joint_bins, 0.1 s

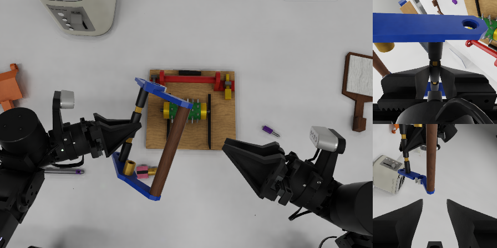R joints 32 51 46 5 -30 63, 232 -61 328, 47 88 0, -38 21 90, 37. L joints -10 68 41 5 58 -36, 287 101 220, 35 -92 -20, 48 36 -80, 16. Camera 160 5 759, 24 0 -97, 2 -100 0

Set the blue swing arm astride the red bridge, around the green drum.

128 128 128 128 128 128 110 121 127 126 136 117 117 0
